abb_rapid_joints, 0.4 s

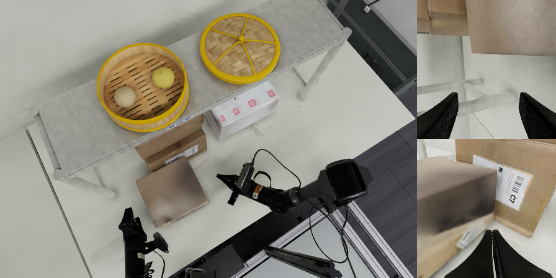R joints 72 110 -36 46 -60 -23, 248 51 102, 81 53 -25, 57 -82 10, 0. L joints 53 78 -22 93 -59 42, 279 367 134, 86 -25 -44, -44 6 -89, 62. Camera 114 180 1099, 26 -16 -95, -52 -86 0
T_ROB_R: MoveAbsJ [71.5,109.8,-36.4,46.4,-60.4,-22.9], vmax, fine, tool0;
T_ROB_R: g_MoveTo 0.0;
T_ROB_L: MoveAbsJ [53.3,77.8,-22.1,93.0,-59.0,42.0], vmax, fine, tool0;
T_ROB_L: g_MoveTo 61.8;

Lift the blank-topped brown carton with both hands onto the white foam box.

T_ROB_R: MoveAbsJ [75.6,114.8,-38.3,48.9,-63.5,-20.3], vmax, fine, tool0;
T_ROB_L: MoveAbsJ [59.9,83.4,-17.4,96.1,-62.1,50.5], vmax, fine, tool0;
T_ROB_L: g_MoveTo 63.1;
